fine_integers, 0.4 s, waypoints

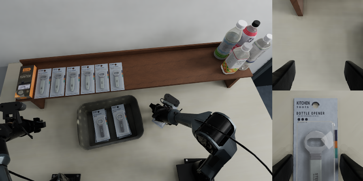R 285 -197 22, 29 -28 -91, -70 -71 -1, 66. L 241 393 203, 44 1 -90, 2 -100 0, 66. Camera -3 9 902, 45 -7 -89, -11 -99 2
28519,-19683,2217,27112,-11165,5781,6625,24130,39276,20310,-30607,-325,-7054,6634

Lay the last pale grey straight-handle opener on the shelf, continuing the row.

28695,-19605,1862,27107,-11223,5702,6706,24133,39283,20307,-30606,-324,-7049,6686
